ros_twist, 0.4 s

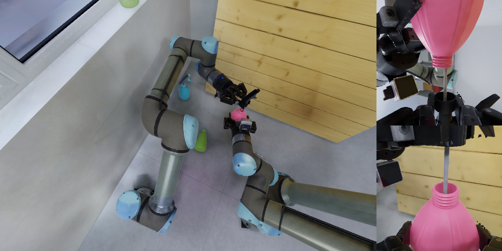R 443 -173 277, 90 -8 -44, -9 -100 0, 81. L 443 -171 395, -76 -64 11, 65 -76 1, 28. Camera 59 15 965, 41 7 -91, 9 -99 -4

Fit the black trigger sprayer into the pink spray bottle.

right_twist: {linear: {x: 0.000, y: -0.001, z: 0.009}, angular: {x: 0.00, y: 0.00, z: 0.00}}
right_gripper: {position: 0.042}
left_twist: {linear: {x: 0.000, y: 0.000, z: -0.010}, angular: {x: 0.00, y: 0.00, z: 0.00}}
left_gripper: {position: 0.000}
